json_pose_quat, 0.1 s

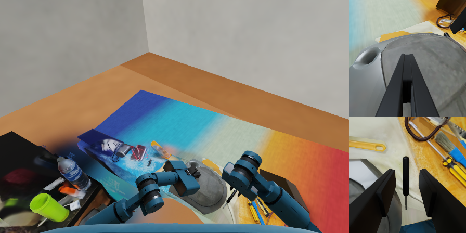R 376 -251 61, 10 -9 -99, -70 -71 0, 29. L 431 -86 94, 40 -66 -64, -86 -51 -1, 0. Base. Camera 61 0 800, 73 2 -68, 1 -100 -2
{"right": {"position": [0.376, -0.251, 0.061], "rotation": [0.024, 0.923, -0.378, 0.065], "gripper": 0.029}, "left": {"position": [0.431, -0.086, 0.094], "rotation": [0.206, 0.785, -0.451, 0.372], "gripper": 0.000}, "base": [0.000, 0.000, 0.000]}

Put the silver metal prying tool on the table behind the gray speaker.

{"right": {"position": [0.376, -0.252, 0.055], "gripper": 0.028}}
